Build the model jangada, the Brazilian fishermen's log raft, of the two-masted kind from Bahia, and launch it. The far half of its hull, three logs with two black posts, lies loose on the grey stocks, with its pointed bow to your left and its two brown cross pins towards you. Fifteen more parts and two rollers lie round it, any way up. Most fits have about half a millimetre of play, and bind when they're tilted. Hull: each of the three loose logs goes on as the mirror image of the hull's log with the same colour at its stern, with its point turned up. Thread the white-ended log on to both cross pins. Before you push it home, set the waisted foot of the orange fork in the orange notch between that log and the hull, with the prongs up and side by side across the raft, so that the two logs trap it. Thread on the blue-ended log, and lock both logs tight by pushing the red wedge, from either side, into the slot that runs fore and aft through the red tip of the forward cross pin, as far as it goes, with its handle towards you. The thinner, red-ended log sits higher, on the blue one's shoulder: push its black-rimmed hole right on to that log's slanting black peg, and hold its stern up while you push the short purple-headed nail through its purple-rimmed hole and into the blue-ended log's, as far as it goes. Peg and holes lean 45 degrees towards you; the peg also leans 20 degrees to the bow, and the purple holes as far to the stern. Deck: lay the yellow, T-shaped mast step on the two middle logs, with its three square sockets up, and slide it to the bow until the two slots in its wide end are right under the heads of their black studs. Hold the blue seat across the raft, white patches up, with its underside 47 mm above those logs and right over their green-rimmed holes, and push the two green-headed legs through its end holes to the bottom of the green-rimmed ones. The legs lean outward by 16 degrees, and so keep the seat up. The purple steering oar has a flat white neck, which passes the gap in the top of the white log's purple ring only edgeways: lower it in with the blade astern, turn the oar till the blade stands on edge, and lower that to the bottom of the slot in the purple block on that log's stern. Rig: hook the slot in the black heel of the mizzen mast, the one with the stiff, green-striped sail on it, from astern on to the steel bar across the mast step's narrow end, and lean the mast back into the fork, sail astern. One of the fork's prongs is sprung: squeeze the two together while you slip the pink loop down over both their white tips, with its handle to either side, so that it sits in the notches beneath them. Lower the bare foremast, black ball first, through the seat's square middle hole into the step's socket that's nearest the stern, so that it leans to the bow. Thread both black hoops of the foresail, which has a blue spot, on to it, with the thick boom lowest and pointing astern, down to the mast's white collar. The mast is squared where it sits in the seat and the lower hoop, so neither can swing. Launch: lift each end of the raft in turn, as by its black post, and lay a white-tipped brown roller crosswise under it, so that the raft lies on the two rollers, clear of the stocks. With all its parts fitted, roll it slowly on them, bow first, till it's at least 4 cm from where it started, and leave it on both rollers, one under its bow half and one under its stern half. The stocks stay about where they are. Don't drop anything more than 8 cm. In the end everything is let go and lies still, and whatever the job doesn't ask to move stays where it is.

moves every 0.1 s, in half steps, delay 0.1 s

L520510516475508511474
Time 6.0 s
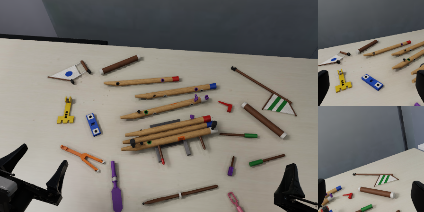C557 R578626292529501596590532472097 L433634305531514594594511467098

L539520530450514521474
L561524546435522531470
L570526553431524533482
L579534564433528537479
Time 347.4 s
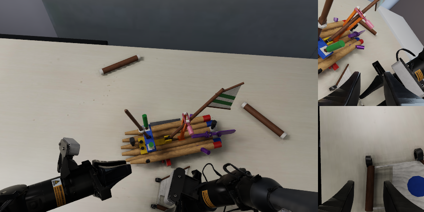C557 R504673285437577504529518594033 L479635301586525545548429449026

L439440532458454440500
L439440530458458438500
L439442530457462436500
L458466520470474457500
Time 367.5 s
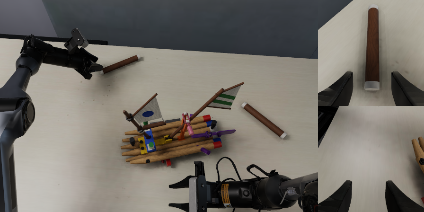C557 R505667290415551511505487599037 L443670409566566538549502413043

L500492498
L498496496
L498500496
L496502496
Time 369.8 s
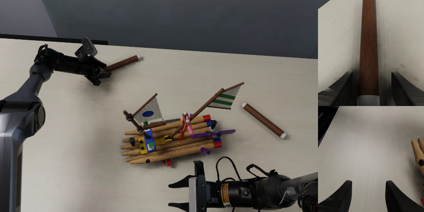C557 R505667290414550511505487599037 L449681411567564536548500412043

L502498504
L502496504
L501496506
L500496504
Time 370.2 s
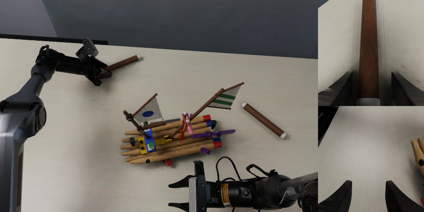C557 R505667290414550511505487599037 L449681411568564537548500412043

L500496504
L500496504
L500496504
L500496504500498500460
L500496504500498500460
L502496504500500500471
L502498502500500500479
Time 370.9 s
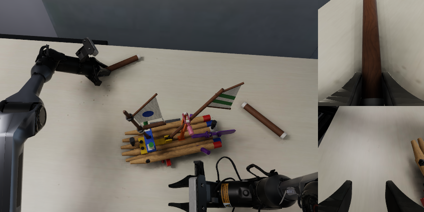C557 R505667290414550511505487599037 L449681412568564537548500412022

L502500500500500500479
L500502500500500500479
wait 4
L500494496498500502490
L497488492
L486470483497498506490
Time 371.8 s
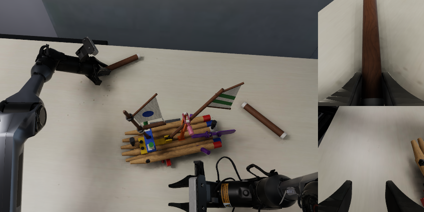C557 R505667290414550511505487599037 L449681412567564537548500412022

L475450474495498509490
L453438448490496517490
L432434426486494522490
L423440393485496528490
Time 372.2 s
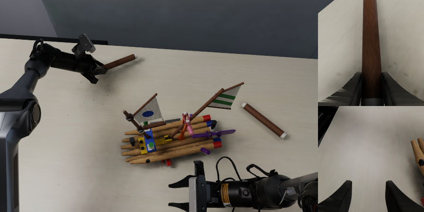C557 R505667290414550511505487599037 L445674407563569536549500413022

L423446373485500532490
L435454358485504532490
L445458355487508529490
L457462352489510527490
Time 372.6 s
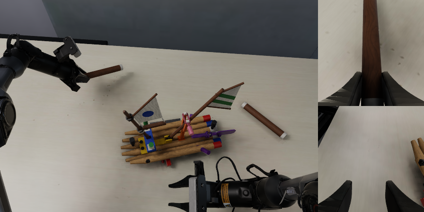C557 R505667290414550511505487599037 L434663384550582528549500413022

L467466351490512525490
L476472346492514525490
L484476345492518523490
L490480340494520523490
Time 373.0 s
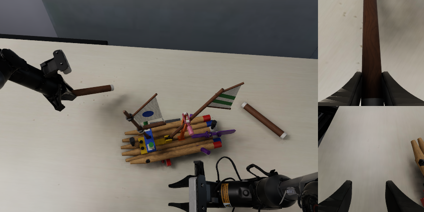C557 R505667290414550511505487599037 L430657360540589522543503410022

L494484340494522523490
L502492337496526522490
L507498334498528520490
L518506335500532518490
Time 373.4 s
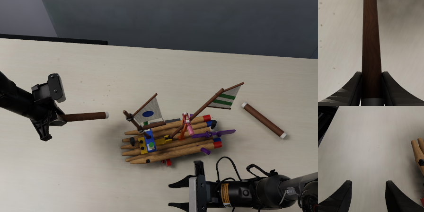C557 R505667290414550511505487599037 L430653338532593518533507406022

L526512337502536518490
L542520343505542512490
L555526348507548507490
L585528371507548493490
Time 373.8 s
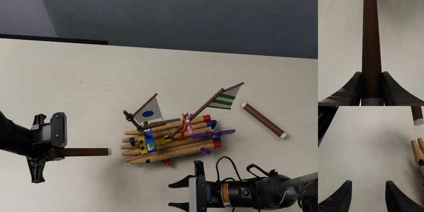C557 R505667290414550511505487599037 L436654312528595516513513402022

L610526394508546481490
L626526429501532470490
L635526458494516464490
L615534480491504471490
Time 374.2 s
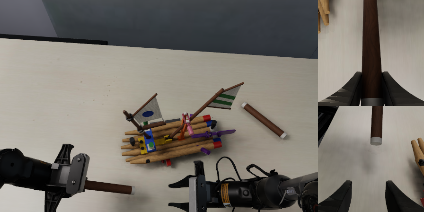C557 R505667290414550511505487599037 L457658294544589510487517402022

L591546489488496481490
L550538495491494491490
L520522498494494497490
L504512500
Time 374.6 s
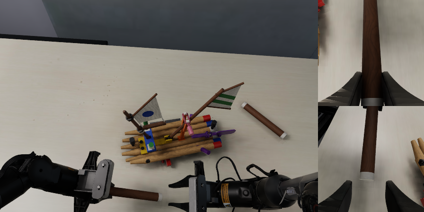C557 R505667290414550511505487599037 L468663293551586506489513402022

L500508498
L498508498
L498508496
L498508496
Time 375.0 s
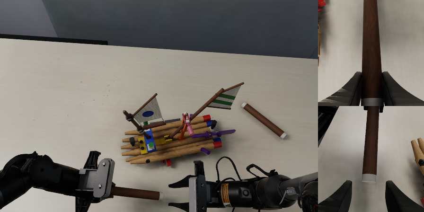C557 R505667290414550511505487599037 L468663293551586506490512401022

L498506498
hold
hold
hold
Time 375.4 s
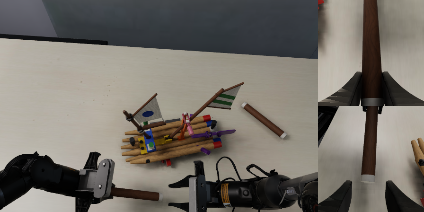C557 R505667290414550511505487599037 L468664293551586505490511401022

hold
R478508502500502502500
R458516504501502506500
R462512504
R464512506
R464514506
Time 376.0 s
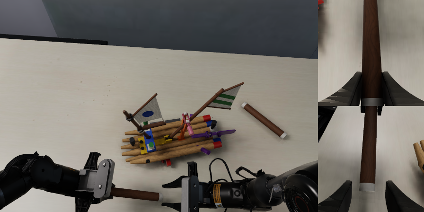C557 R500669291414549512507487599037 L468664293551586505490511401022

R466516503
R468514503
R474512501
R476510500
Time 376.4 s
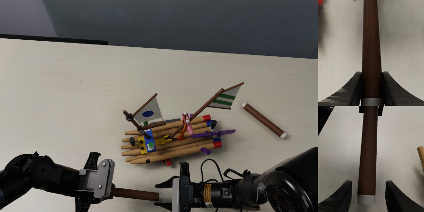C557 R495672292413549512507487599037 L468664293551586505490511401022

R480508500
R480506500
R482506500
R486504499
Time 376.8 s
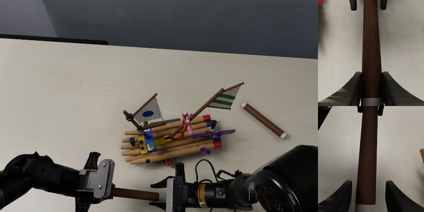C557 R492674292414549513507487599037 L468664293551586505490511401022

R494504497498500500500
R497502494
R499500494
R499500494
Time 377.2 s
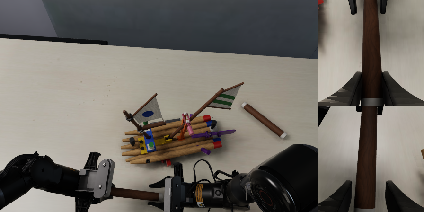C557 R491674293414549513507487599037 L468664293551586505490511401022

R497500494
R499500494
R499500494
R499500494
R499500494500498500462
R500502496500498500462
R500502498500500500477
R500500498500500500479
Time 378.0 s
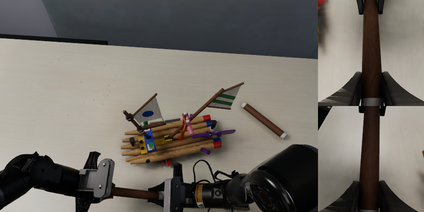C557 R491674292413548512507487599021 L468664293551586506491512401022

R500500498500500500479
R500500498500500498479
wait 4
L500500500500500500514
L500500500500500500513
L500500500500500500510
hold
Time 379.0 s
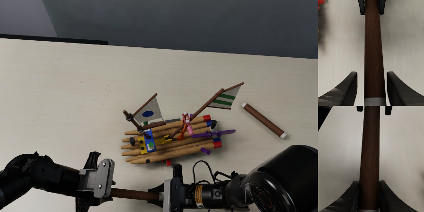C557 R491675291414550512506487599021 L468664293551586505491512401033

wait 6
L500490500502502500500
L498482502504502500500
L484462500
L470444497
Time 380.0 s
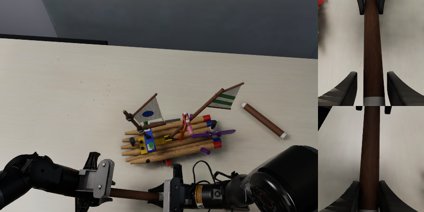C557 R491675292414550512506487599021 L468663293551586505490512401033

L470444503484482500500
L477456508466460497500
L496468519455442492500
L510476523451432489500
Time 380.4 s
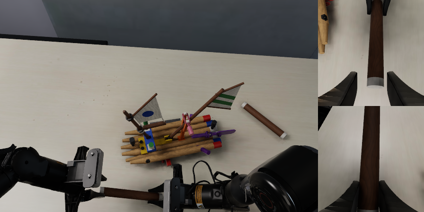C557 R491675292414550512506487599021 L463655294552585503507500400033

L517482528451430489500
L519486532449428489500
R504496498 L517490532449428489500
R507492493498498500490 L515492533449428489500
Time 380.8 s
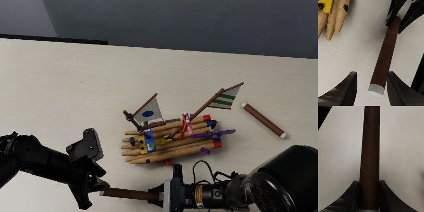C557 R491674292414549512507487599021 L465655299555584500544471415033

R519482486500498498490 L516492535449430489500
R532476477500496496490 L516490535449430489500
R553474471499498490490 L514490537449432489500
R573478467501500486490 L514490537447432489500
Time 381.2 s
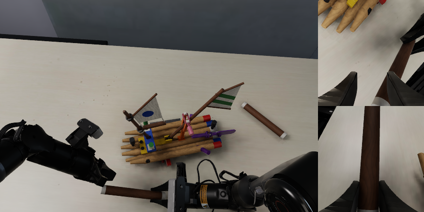C557 R494670291413548513507486599021 L467655303558581500568451445033

R596484476502512482490 L514490537447432489500
R613490485502522480490 L514490537447432489500
R621498504502536478490 L512490539447432489500
R624504518502544478490 L512492539444434487500
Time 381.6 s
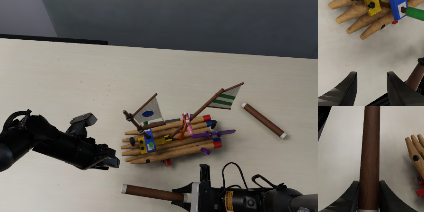C557 R509664289418553522515483597021 L468655308562578499578438491033

R624508532502554478490 L510492539444434487500
R625510542500560480490 L510492539444436487500
R623508546496564482490 L510492539442436488500
R623508548495566486490 L508492541442436488500
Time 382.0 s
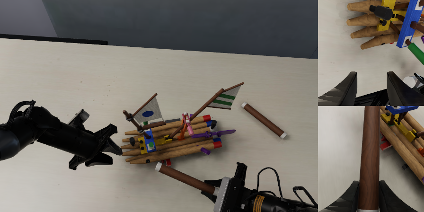C557 R529663296434559547542477588021 L469656314567575500569439539033

R625506546495566488490 L508492541442436488500
R627504544493566491490 L506492542442438488500
R629500541491566493490 L506494542440438488500
R631496543492568497490 L506494542440438486500
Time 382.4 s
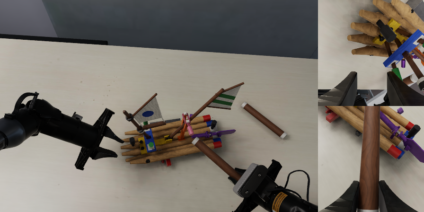C557 R549663305459562566571476566021 L470656320570571501544455578033

R629494547492568501490 L506496542438438486500
R628494551490568503490 L506496542438440486500
R609506567485564512490 L512508539448450487500
R593522581480560520490 L520518534459458488500
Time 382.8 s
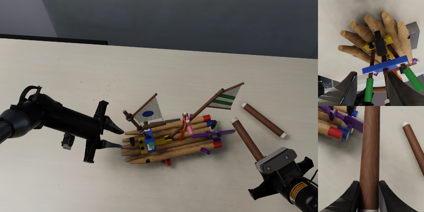C557 R569661313484564575590478538021 L471657326574567503511484598033

R539550585476540523490 L516514522475476492500
R488570582474522523490 L510504515490488497500
R456580561476506519490 L505496510
R446580542479498512490 L505494508
